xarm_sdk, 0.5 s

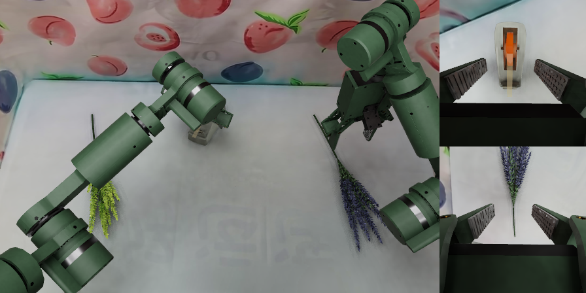R 458 -280 121, -7 -5 -100, -16 99 -4, 70. L 591 20 44, 29 -17 -94, -50 -87 0, 83. Camera 59 38 921, 46 -5 -89, -10 -99 0
right.set_servo_cartesian([458.2, -280.5, 120.9, -177.8, -4.4, -171.1])
right.set_gripper_position(697)
left.set_servo_cartesian([590.9, 20.5, 44.4, 180.0, -19.3, -29.9])
left.set_gripper_position(832)

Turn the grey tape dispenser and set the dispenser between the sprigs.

right.set_servo_cartesian([458.1, -280.6, 120.8, -177.8, -4.3, -171.1])
right.set_gripper_position(718)
left.set_servo_cartesian([596.8, 19.0, 27.8, 180.1, -19.3, -29.8])
left.set_gripper_position(831)
